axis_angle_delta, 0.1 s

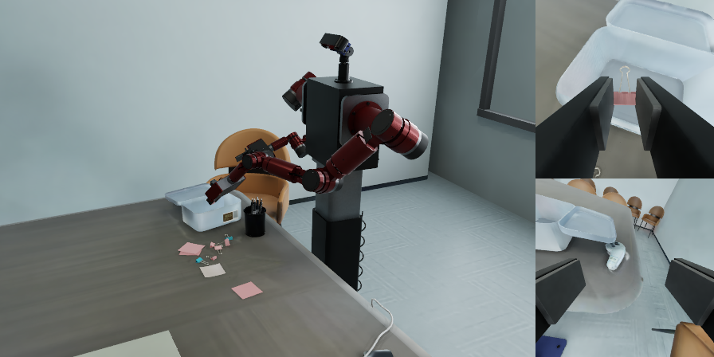R 284 -429 139, 92 0 -38, 11 -96 27, 78. L 511 -93 119, 37 -59 -71, -82 -58 5, 19. Camera 939 1740 890, -32 -88 -34, -94 34 0

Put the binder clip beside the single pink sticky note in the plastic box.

left position: -3.7 -4.5 0.1; rotation: 0.07 -0.21 -0.98 7.2; gripper: 0.0
